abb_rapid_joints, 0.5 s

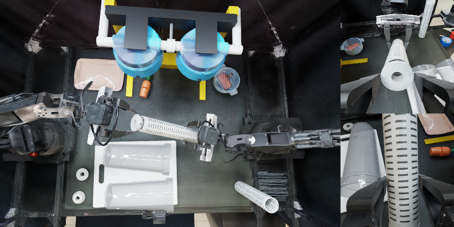R joints 5 -23 50 -63 14 71, 16 -82 204, 15 82 -55, 98 -18 0, 48. L joints 19 -27 30 -39 39 49, 45 81 316, -14 -82 -56, -98 17 -1, 50. Camera -7 0 856, 14 -5 -99, -1 -100 5
T_ROB_R: MoveAbsJ [4.8,-22.8,49.8,-62.6,14.2,70.5], vmax, fine, tool0;
T_ROB_R: g_MoveTo 47.7;
T_ROB_L: MoveAbsJ [19.1,-26.6,30.4,-38.6,39.3,48.9], vmax, fine, tool0;
T_ROB_L: g_MoveTo 50.4;

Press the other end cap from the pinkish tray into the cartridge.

T_ROB_R: MoveAbsJ [4.9,-22.8,49.4,-63.2,14.4,70.9], vmax, fine, tool0;
T_ROB_R: g_MoveTo 30.3;
T_ROB_L: MoveAbsJ [17.5,-25.0,30.6,-38.7,37.1,48.9], vmax, fine, tool0;
T_ROB_L: g_MoveTo 35.4;
